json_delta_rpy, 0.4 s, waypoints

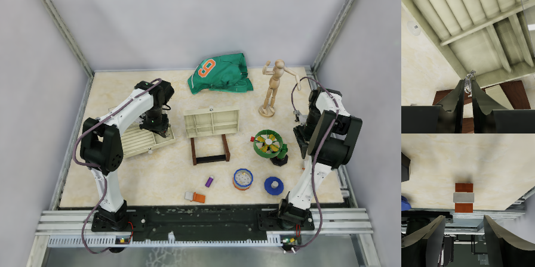R 237 -426 68, -32 -2 -95, 8 -100 -1, 47. L 324 156 96, -2 19 -98, 99 -13 -5, 8. Camera -165 -23 952, 50 2 -87, 0 -100 -3

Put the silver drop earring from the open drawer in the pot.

{"right": {"position": {"x": -0.4, "y": -0.1, "z": 0.0}, "rotation": {"roll": 0.1, "pitch": 0.2, "yaw": -0.2}}, "left": {"position": {"x": -58.0, "y": -92.4, "z": 29.5}, "rotation": {"roll": 4.4, "pitch": -6.2, "yaw": -34.2}, "grip": 0.00}}
